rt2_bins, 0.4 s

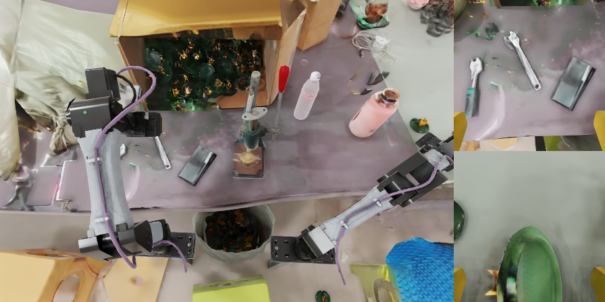R 383 -787 32, 49 -63 -60, -79 -61 0, 93. L 270 277 314, 47 1 -88, 2 -100 1, 93. Camera -114 17 929, 46 1 -89, 4 -100 0

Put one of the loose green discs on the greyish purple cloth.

0 128 128 128 128 128 128 0 128 128 128 128 128 128 0
